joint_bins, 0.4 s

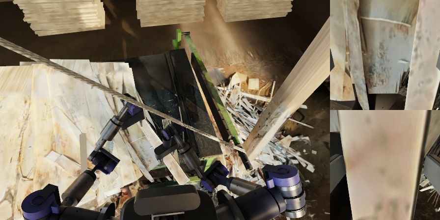R joints 132 -110 -100 -77 -7 121 4, 374 -27 943, 0 0 -100, 49 -87 0, 73. L joints 29 96 -62 -68 -28 123 -80, 546 167 1036, -1 0 -100, 49 -87 0, 90. Camera -105 6 2148, 57 -4 -82, -9 -100 -2

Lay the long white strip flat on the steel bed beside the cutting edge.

128 128 128 128 128 128 128 93 126 117 121 110 123 144 133 255
